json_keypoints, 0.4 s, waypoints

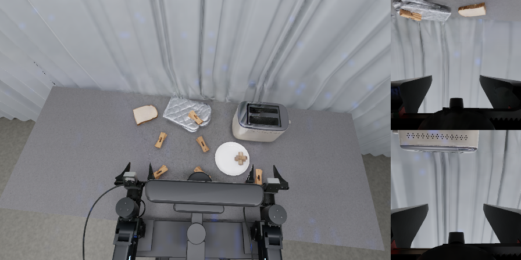R 248 -258 269, 100 -2 -2, 2 100 -3, 83. L 247 249 255, 99 0 -13, 0 100 -4, 83. Camera 73 25 1054, 39 0 -92, 3 -100 1
{"right": {"points": [128.0, -255.7, 271.3, 247.1, -309.3, 270.1, 248.8, -206.1, 267.3]}, "left": {"points": [128.4, 249.4, 270.1, 247.3, 300.6, 253.0, 247.5, 197.5, 256.6]}}

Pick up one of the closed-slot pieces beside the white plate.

{"right": {"points": [140.0, -251.5, 292.4, 259.1, -301.1, 271.7, 256.5, -198.1, 267.2]}, "left": {"points": [139.7, 246.8, 285.2, 256.4, 295.8, 252.8, 253.6, 192.6, 251.3]}}
